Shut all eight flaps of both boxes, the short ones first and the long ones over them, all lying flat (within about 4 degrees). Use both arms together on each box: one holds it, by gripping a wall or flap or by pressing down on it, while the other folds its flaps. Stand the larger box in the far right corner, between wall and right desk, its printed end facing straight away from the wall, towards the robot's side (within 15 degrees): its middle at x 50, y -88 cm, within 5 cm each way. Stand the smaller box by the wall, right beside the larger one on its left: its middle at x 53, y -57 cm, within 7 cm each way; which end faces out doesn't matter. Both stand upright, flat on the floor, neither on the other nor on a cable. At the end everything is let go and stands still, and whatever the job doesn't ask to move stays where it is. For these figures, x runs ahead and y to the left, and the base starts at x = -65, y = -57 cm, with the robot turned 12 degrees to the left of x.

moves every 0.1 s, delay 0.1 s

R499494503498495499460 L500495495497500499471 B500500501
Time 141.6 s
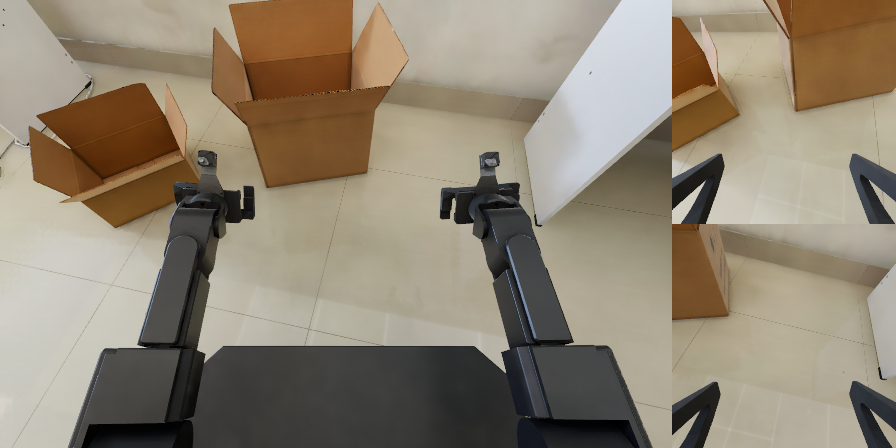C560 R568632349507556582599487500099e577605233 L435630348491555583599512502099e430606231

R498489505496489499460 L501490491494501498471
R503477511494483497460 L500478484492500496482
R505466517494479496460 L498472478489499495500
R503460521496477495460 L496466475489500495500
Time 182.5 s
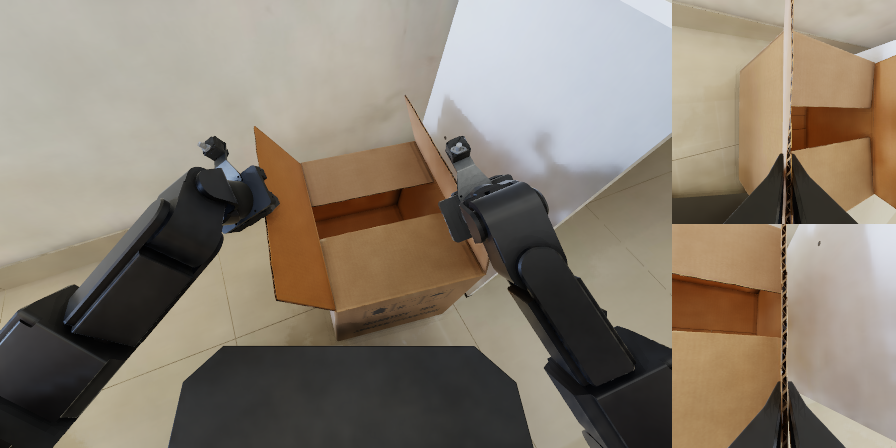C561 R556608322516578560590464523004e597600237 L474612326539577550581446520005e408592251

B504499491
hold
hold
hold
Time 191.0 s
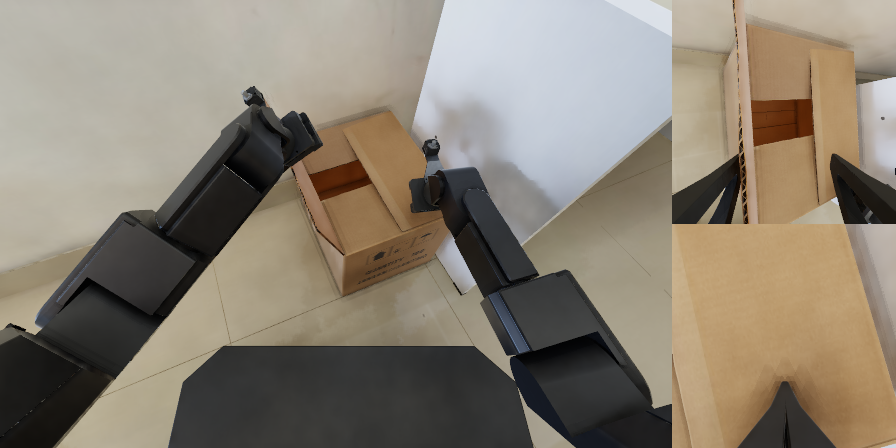C560 R549643350494589545599500514000e581601255 L491606356532576556584449521068e429588277

R501504497 L563510504504515508500
R501504497 L559524505503514509500
R501504497 L546542504501511508500
R501504497 L534553505500508506500
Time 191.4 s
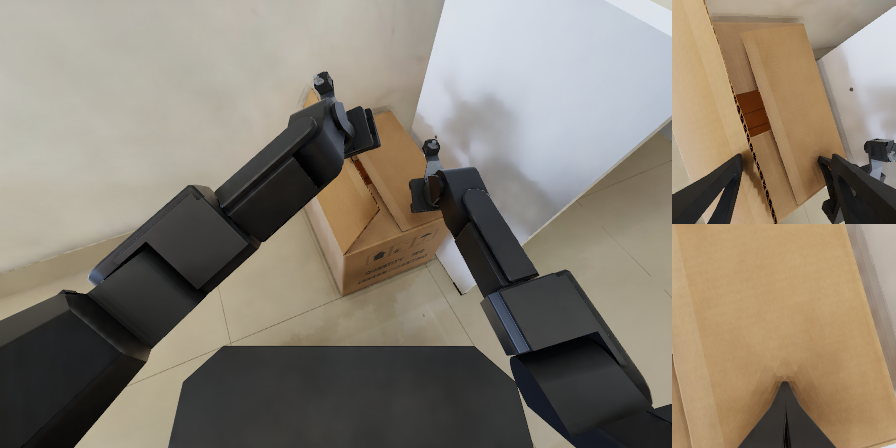C560 R549643350494589545599500514000e581601255 L513609358537575555589455500069e440585284

R501504497 L514565502497503504500e524514489
R501504497 L502573498496499503500e519517484
R501504497 L495562495495497502500
R501504497 L492545495495498503500
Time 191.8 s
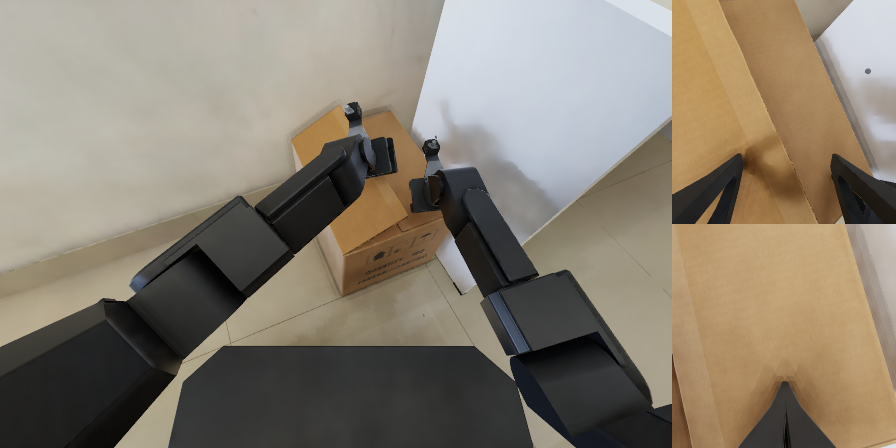C560 R549643350494589545599500514000e581601255 L521632359537576553591459494069e449589282

R501504497 L496524499
R501504497 L500516498
R501504497 L501514498
R501504497 L500515498
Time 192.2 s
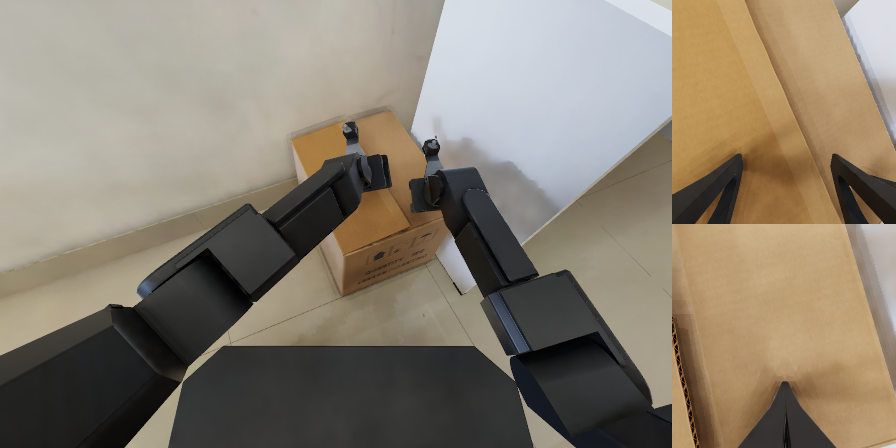C560 R549643350494589545599500514000e581601255 L521638360536576554592460494069e451590281

R501504497 L498512497
R501504497 L499508497
R501504497 L499506497
R501504497 L499506497
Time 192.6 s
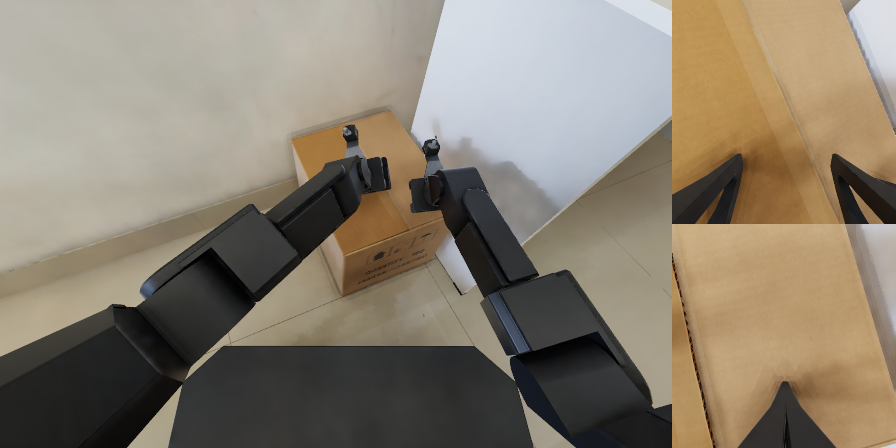C560 R549643350494589545599500514000e581601255 L521639360536576554592460495069e451590281

R501504497 L499506497
R501504497 L499506497
R501504497 L499506497
R501504497 L499506496
R501504497 L499506496
R501504497 L499505497
R501504497 L499505497
R501504497 L499506496
R501504497 L499505496
R501502497 L499491497499498500500
R501500497 L499477497499496500500
R501496497 L485466494501496499500
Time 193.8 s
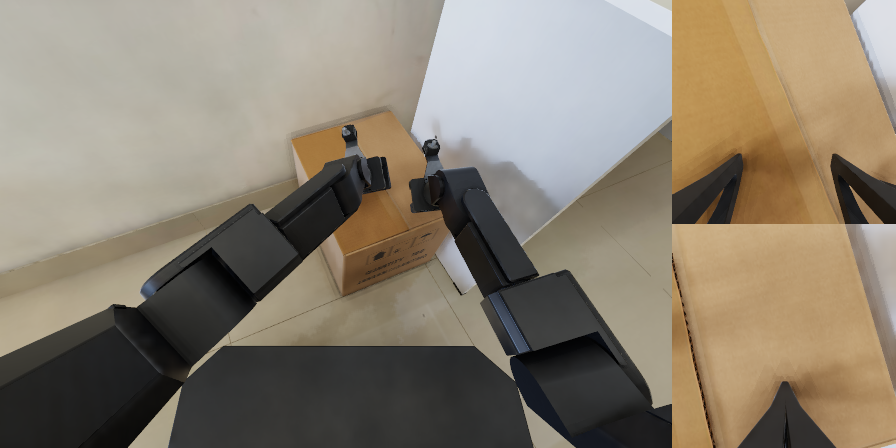C560 R549643350494589545599500514000e581601255 L520639359534578552592461499069e451590281

R501493497 L470459494504498498500
R501488499 L443468491505490499500
R501482501 L424480488505482500500
R501477503 L426486480505477498500
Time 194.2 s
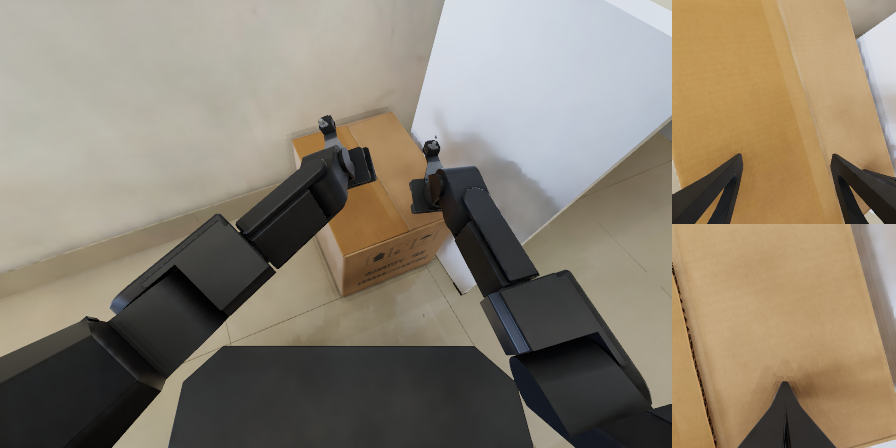C560 R549643348494591541599500513000e581601255 L502629354526578557590459513069e440593273

R500472505504499500500 L427484479506473498500
R499468506506499500500 L426484480506474497500
R500466507507499500500 L423485481506476498500e480514451
R501469503506499500500 L417488480505477499500e480511452
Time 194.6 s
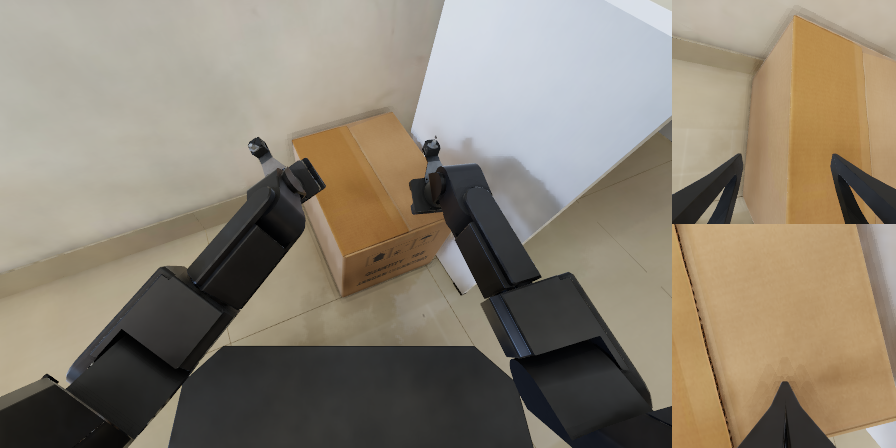C560 R548640345493592539599501513000e581602254 L473628346504574567579457543069e431600256

R503471500506500500500 L419490479505478498500
R504471497505500499500 L418489478505478499500
R504472495504499499500 L418489477504478499500
R503472493503498499500 L420490472505478499500
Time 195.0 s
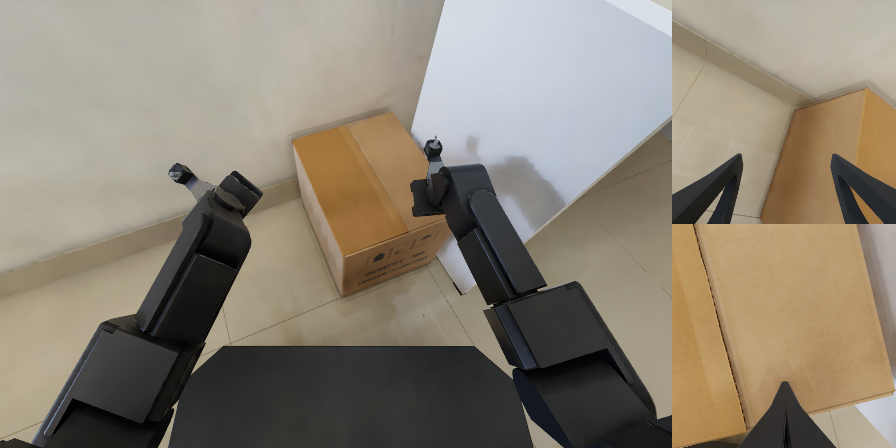C560 R548637341493592538599502513000e582602251 L446628337487573567563454562069e426603240

R503473490501498498500 L421491468505477500500
R502475488501498498500e515495498 L425494460504476500500
R501475488501497499500e517494498 L429493459504476500500e510504462
R500478486501496498500 L434494453504477499500e515503460
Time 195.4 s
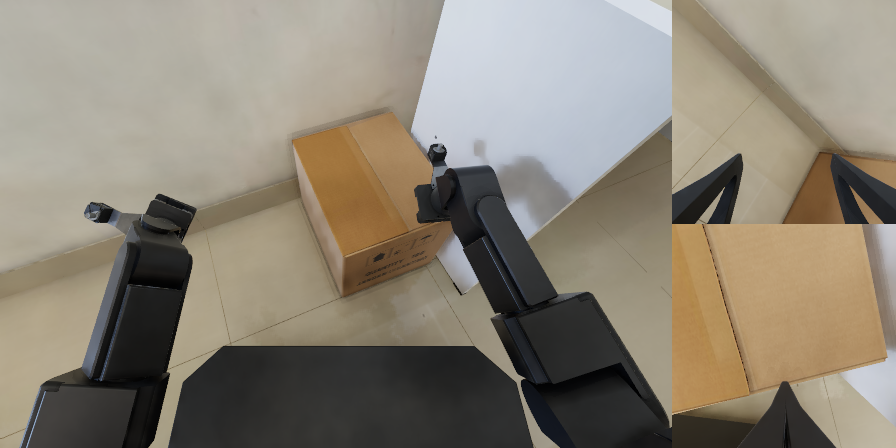C560 R549634333495595530599501515000e585602248 L411629320464571560536451579069e426605222

R499479486502497499500 L441498449504478498500
R497480484501497499500 L445499443504479499500
R499480485501497499500e517494497 L446499440504479500500
R499480486502497499500e519492499 L453501436504479500500
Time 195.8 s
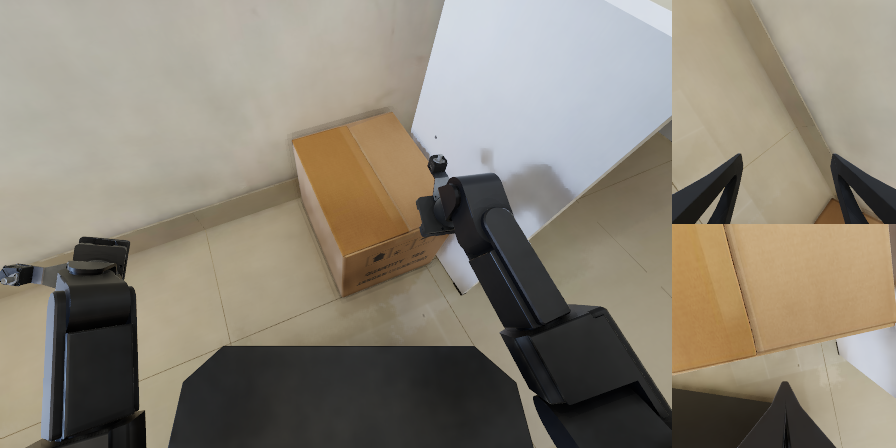C560 R548633324494597524599502515000e589602245 L389631298449570550510448585069e433605206

R500481485502496498500 L455502433503480500500
R498482485502497499500 L460503431503480499500
R499482485502495498500 L459501430503480500500e528497476
R499480490503495498500 L462502430503480500500e527497482
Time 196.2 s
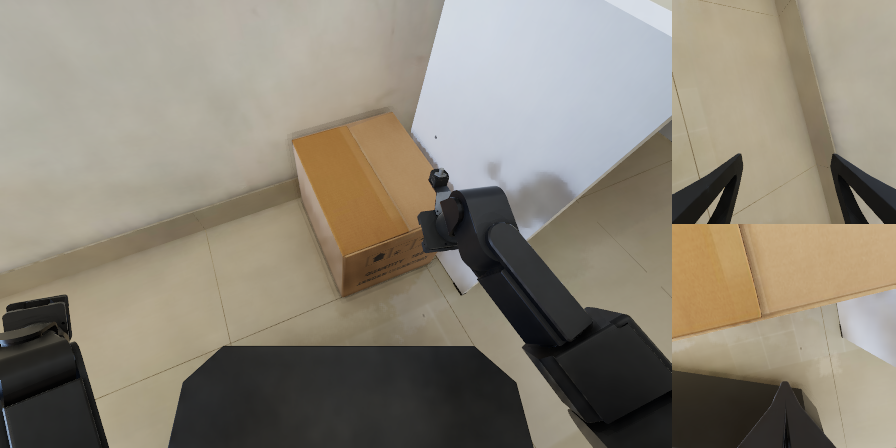C560 R548634316495598518599502516000e596598245 L375634274439570538489445583069e441604195

R497477495504495499500 L462506428502479500500
R495479496503496500500 L461509427501480500500
R497480496503496500500 L461509426501480499500
R498481498504496500500 L463509428501480499500
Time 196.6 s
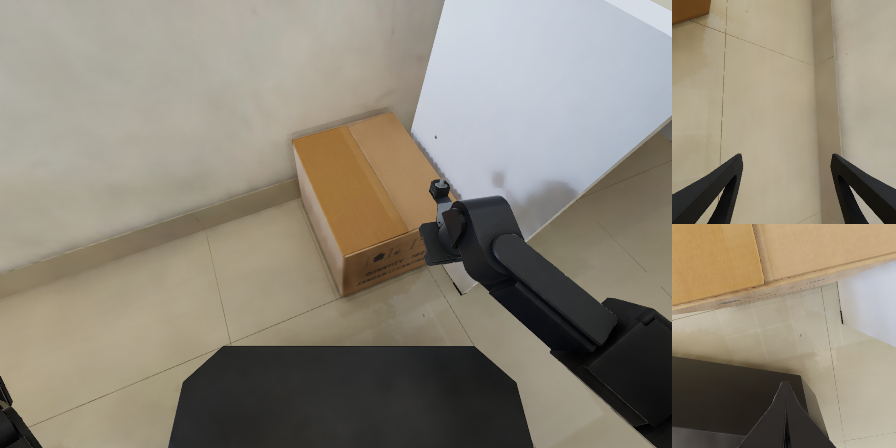C560 R548633310497599515598500517000e605592249 L360638246432570523467443575069e448603188

R496481499504496501500 L463508430501480499500
R495482500504497501500e513483517 L469505446501485500500
R497482502504497501500e514481519 L473499461500490501500
R500481506505496500500 L483495484500495501500
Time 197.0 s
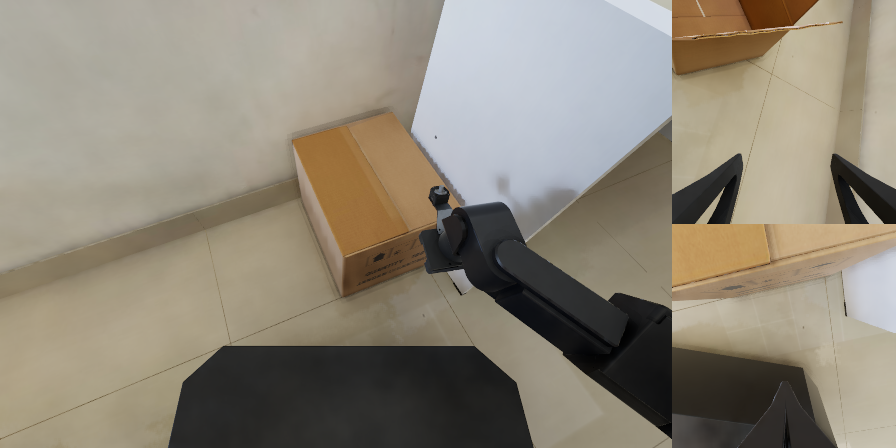C560 R548632306497599512598501518000e608589252 L349643220430572506447443563069e449602186

R498483506505497501500 L490494497e496501505
R495484506504497501500 L494493504
R496485506504497501500 L494493504
R496484507505498501500 L495494506
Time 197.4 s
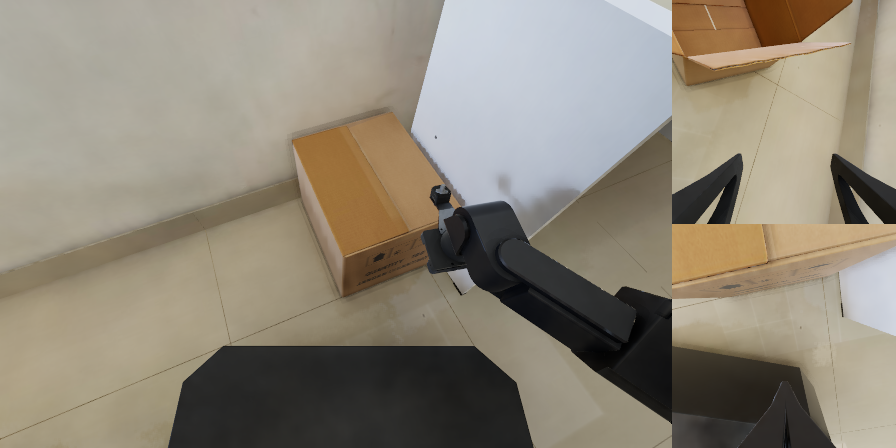C560 R548632306497599513598500519000e610587254 L347643217430572504446444563069e448602186

R496484507505498501500 L495493506
R498487506504498501500 L495493505
R500493503 L496494503
R501497501 L497496502
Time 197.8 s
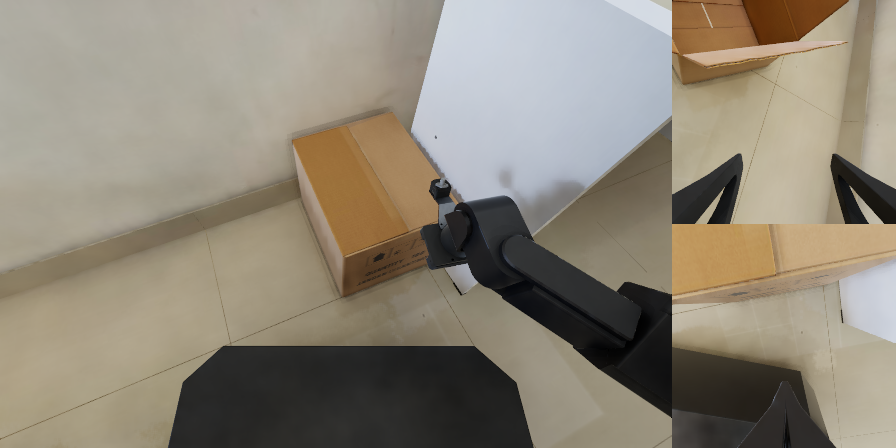C560 R547629307496599516598501520000e610586255 L347643218430571505446443562069e448602187

L499497501
L499497501
L499497501
L499498501
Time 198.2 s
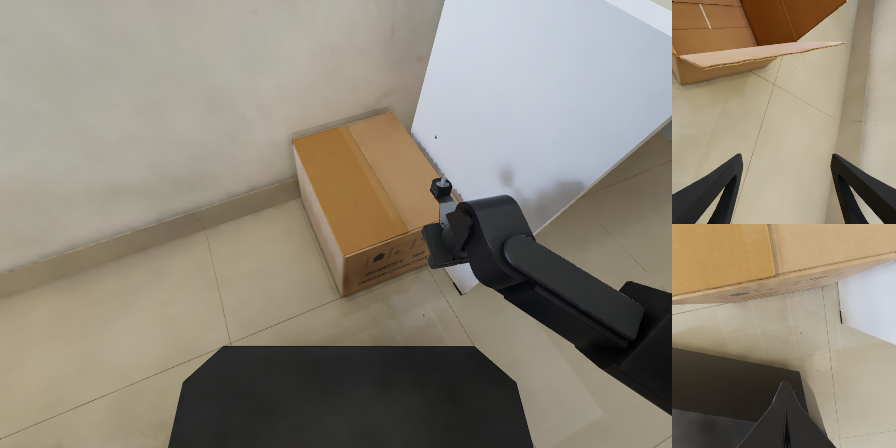C560 R547628307496599516598501521000e610586255 L346642218430571505447443562069e447602187

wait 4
B501500506
B501500511
B501500517
B501500518
B501500520
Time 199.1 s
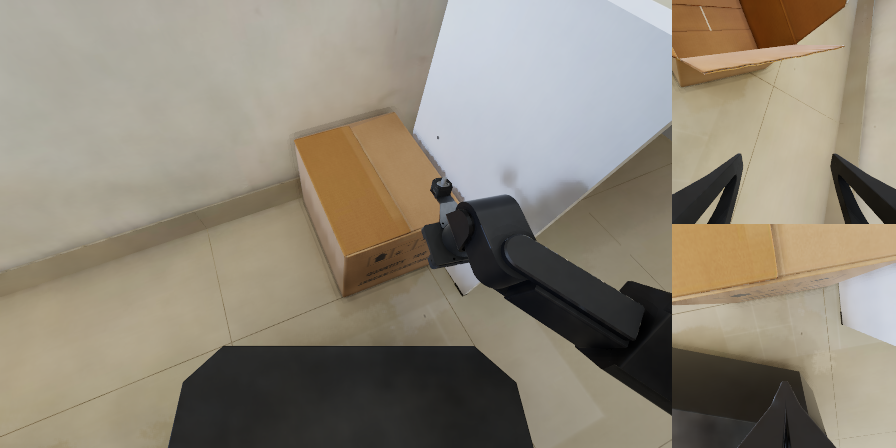C560 R547628308496599516598501521000e610586256 L346642218429571505447442562069e447602187

B502500521
B502499520
B502499520
B502499520
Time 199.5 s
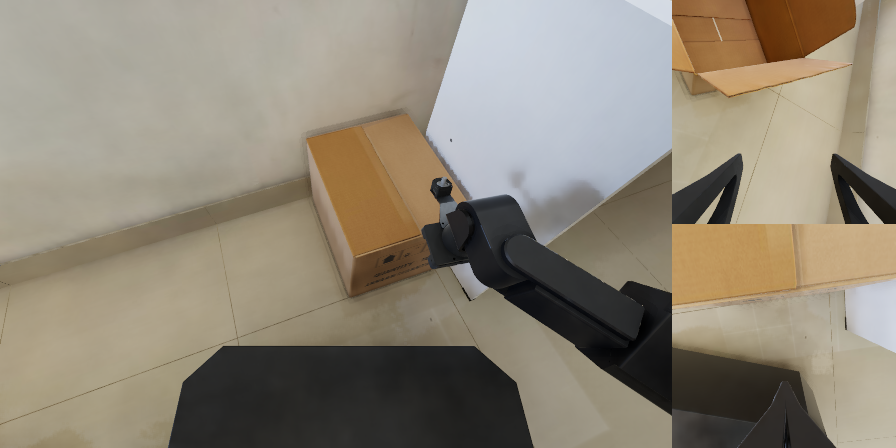C560 R546631303496599516598501521000e609589251 L345645214429571505447442562069e447605182

B502500520
B502500521
B502500521
B502500521
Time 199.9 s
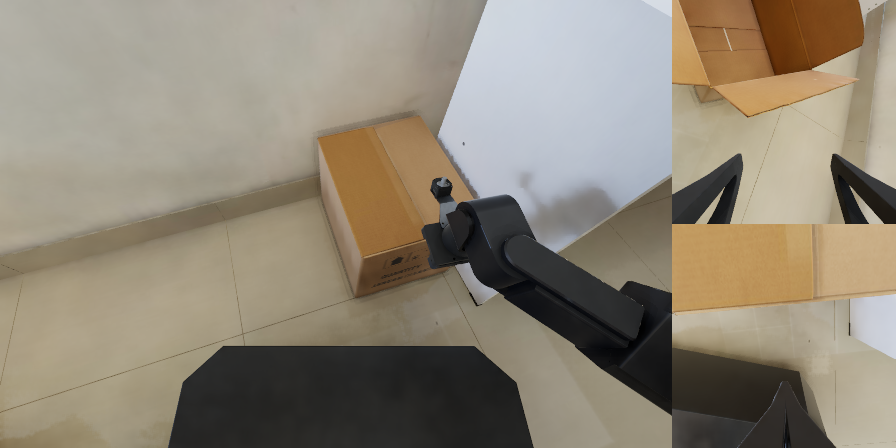C560 R541629309496599516598501522000e604587257 L341642218429571504446442562069e442603187

B502500520
B502499520
B502499520
B502499520
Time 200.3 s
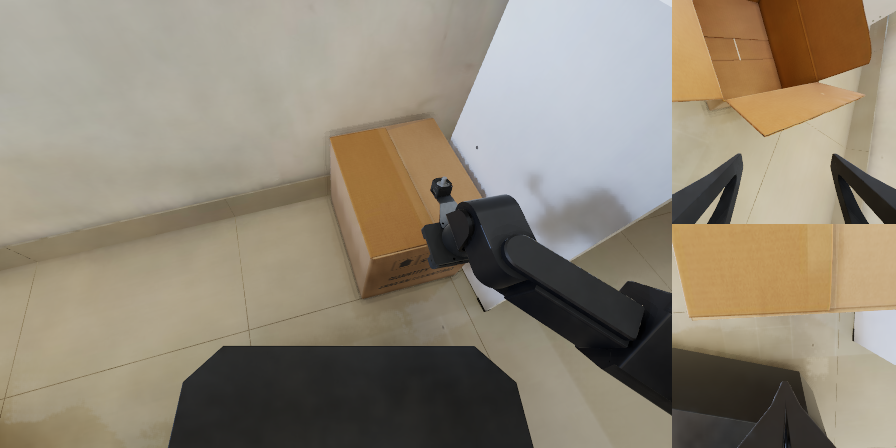C560 R549629307496599516598501521000e612587255 L348643217429571505447442562069e450603185

B502499520
B502500521
B502500521
B502500521
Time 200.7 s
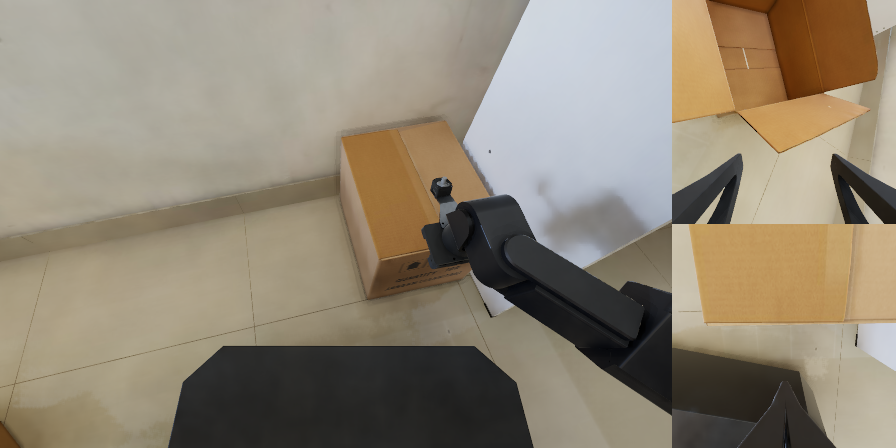C560 R546629308496599516598501522000e609586256 L345642218429571504446442562069e447603187

B502500521
B502499520
B502499520
B502499520
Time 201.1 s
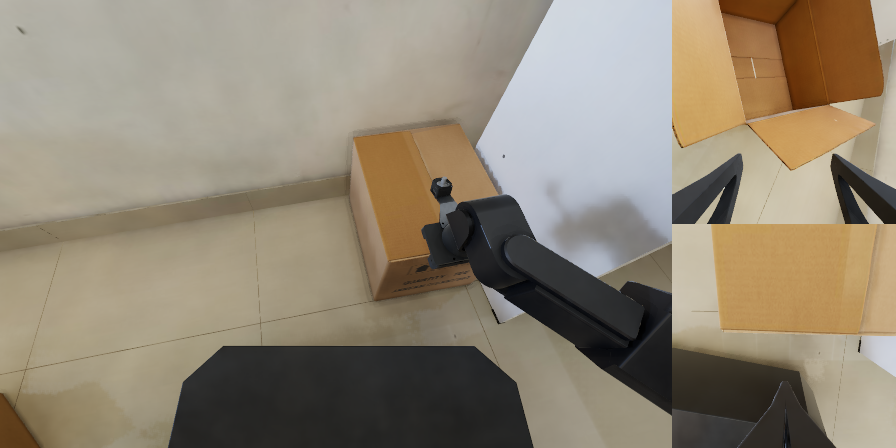C560 R542626308496599516598501521000e605584256 L341640219429571505447442562069e442600187

B502499520
B502500520
B502500520
B502500521
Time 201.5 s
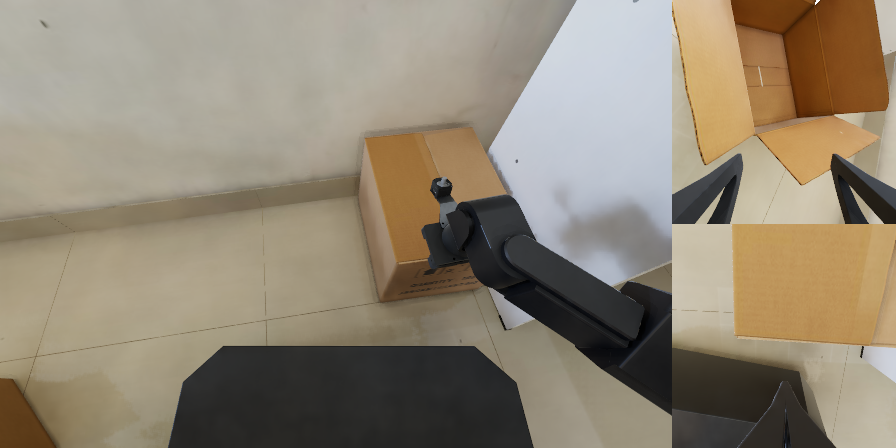C560 R545628307496599516598501521000e608586255 L344642219429571505447442562069e445602187

B502499521
B502499521
B502499520
B502499520
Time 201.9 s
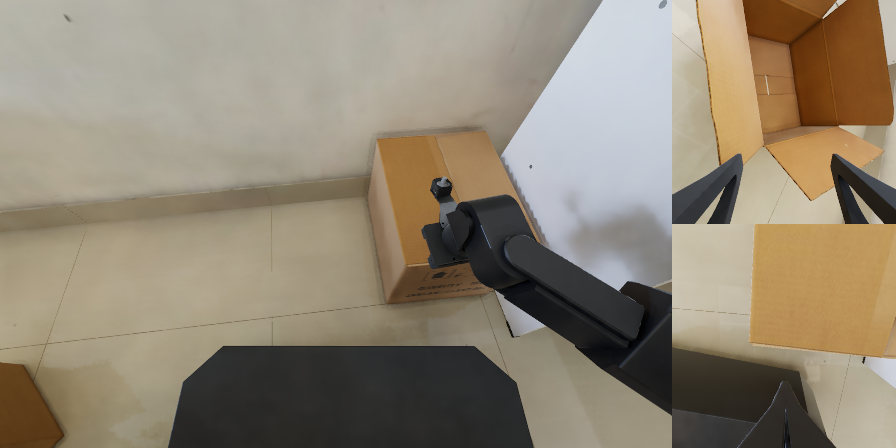C560 R545629310496599516598501521000e608587258 L344642220429571505446442562069e445603189

B502499520
B502499520
B502500520
B502500520
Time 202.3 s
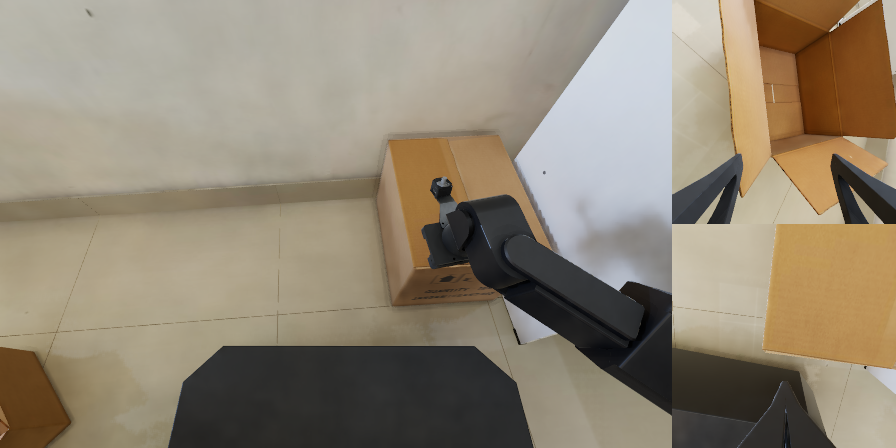C561 R546629305496599516598501519000e608587252 L343642219429571506448442563069e444603186

B502500520
B502499520
B502499521
B502499521
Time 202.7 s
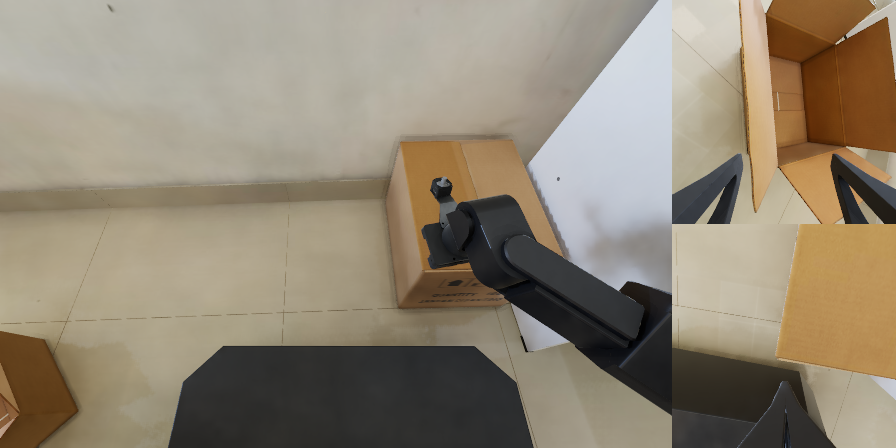C560 R546627306496599516598501522000e609585254 L345641215429571504446442562069e447601184

B502499521
B502499520
B502499520
B502499520
